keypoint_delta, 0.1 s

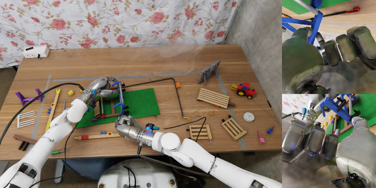R -80 826 426, -20 24 95, 98 10 18, 38, tips -46 -142 241, -45 -189 241, -19 -147 138, 2 -149 134, 22 -157 126. L -115 814 596, 73 66 18, -21 -3 98, 10, tips -66 160 222, -67 178 223, -35 155 127, -17 158 124, 2 165 116. Camera 896, 0 83 56, 100 0 0

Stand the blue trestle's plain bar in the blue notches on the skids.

R500500500504500501496499499i500500500 L500506498503501490498500509t500500500
